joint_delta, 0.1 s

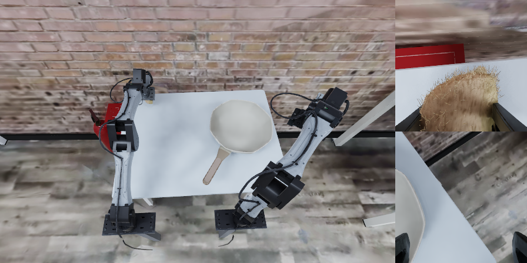R joints -43 92 99 -69 -4 -7, 289 -477 261, 40 -28 -87, -57 -82 0, 87. L joints -3 153 142 -44 0 1, 647 194 52, 58 -3 -82, -6 -100 0, 49. Camera -127 -39 950, 51 -3 -86, -4 -100 1

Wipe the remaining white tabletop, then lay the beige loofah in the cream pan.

R500500500500500500501 L500498430563499500486
